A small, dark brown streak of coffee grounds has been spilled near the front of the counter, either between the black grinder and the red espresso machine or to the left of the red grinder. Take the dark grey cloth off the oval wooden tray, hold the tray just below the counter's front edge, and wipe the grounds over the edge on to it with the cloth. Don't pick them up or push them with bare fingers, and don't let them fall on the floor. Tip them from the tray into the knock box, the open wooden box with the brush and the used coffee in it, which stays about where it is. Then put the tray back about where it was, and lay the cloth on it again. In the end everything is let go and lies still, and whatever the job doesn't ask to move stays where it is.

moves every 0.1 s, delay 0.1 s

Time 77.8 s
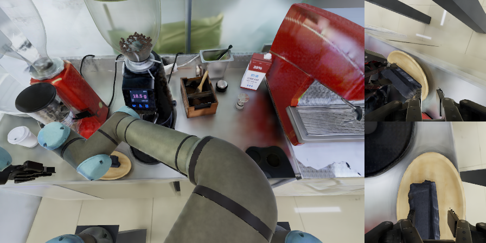C559 R412680306502600506484506402057 L369666293561576522428565474024

R505460484501500500515
R510459480501500500509
R520457472501500501519
R524457469500500501511
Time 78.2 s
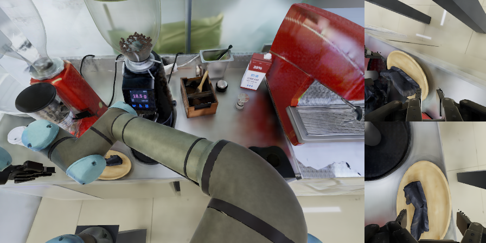C559 R414667300502600507484507402077 L369666293561576522428565474024

R518471477500500500510
R507486490
hold
hold
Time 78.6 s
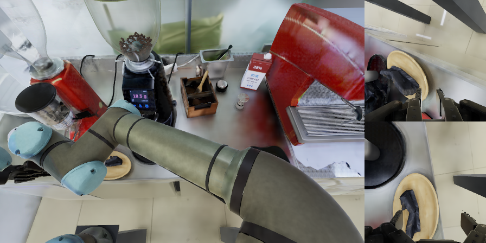C559 R419658293502600507484507402087 L369666293561576522428565474024

hold
hold
hold
hold
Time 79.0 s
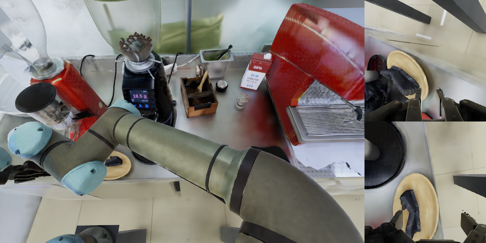C559 R419658293502600507484507402087 L369666293561576522428565474024

hold
hold
hold
hold
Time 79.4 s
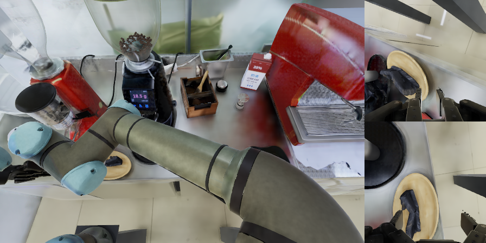C559 R419658293502600507484507402087 L369666293561576522428565474024

hold
hold
hold
